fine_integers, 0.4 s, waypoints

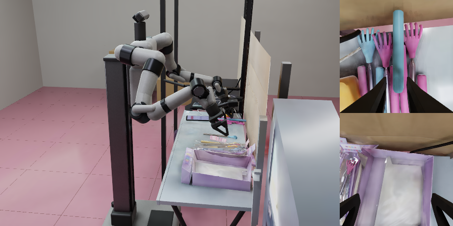R 467 -346 241, 55 1 -83, 0 -100 -1, 89. L 549 360 45, 41 -6 -91, -14 -99 0, 25. Base. Camera 370 -1763 828, -10 93 -34, 99 11 0
46744,-34567,24082,-29998,32,-9013,8924,54884,35974,4510,30285,-2132,6654,2497,0,0,0

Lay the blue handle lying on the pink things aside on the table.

46748,-34583,24101,-29993,38,-9021,8924,55605,35655,2757,30253,-2135,6608,2552,-9,0,-7
